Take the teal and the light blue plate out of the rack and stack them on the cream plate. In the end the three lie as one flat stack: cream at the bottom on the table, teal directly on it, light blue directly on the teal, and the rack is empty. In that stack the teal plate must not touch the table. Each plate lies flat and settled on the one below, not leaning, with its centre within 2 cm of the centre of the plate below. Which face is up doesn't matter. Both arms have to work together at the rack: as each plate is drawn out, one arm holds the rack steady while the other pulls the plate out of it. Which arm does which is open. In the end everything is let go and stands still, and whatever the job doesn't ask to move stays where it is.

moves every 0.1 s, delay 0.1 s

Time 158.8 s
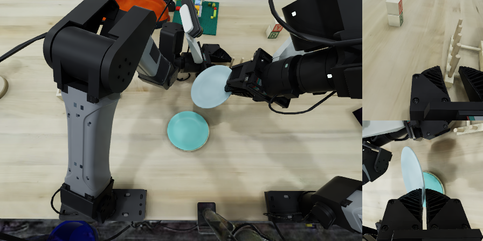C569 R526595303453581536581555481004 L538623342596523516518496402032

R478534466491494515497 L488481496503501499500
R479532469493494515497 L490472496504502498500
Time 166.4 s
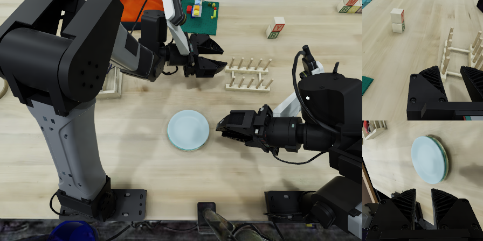C569 R523608284427563527560578481024 L530612340596522516517497401038

hold
hold
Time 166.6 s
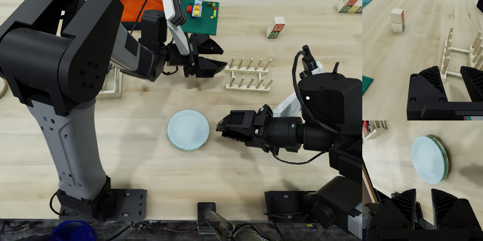C569 R523608284427563527560578481024 L530612340596522516517497401038

done
